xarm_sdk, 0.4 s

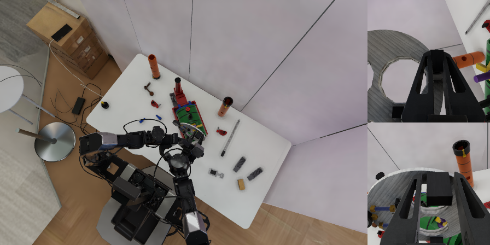R 359 -113 416, 98 6 -18, 1 -95 -31, 32. L 327 -74 300, 49 -80 -35, -19 30 -94, 12. Camera 165 -159 1323, 22 14 -97, 53 -85 0
right.set_servo_cartesian([359.2, -112.5, 415.7, -119.3, -68.9, -58.6])
right.set_gripper_position(278)
left.set_servo_cartesian([327.1, -74.2, 299.6, -110.6, -0.3, -148.2])
left.set_gripper_position(103)

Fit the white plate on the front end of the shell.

right.set_servo_cartesian([359.2, -112.5, 415.6, -119.5, -69.1, -58.4])
right.set_gripper_position(0)
left.set_servo_cartesian([326.5, -74.0, 299.0, -110.5, -0.4, -148.2])
left.set_gripper_position(220)
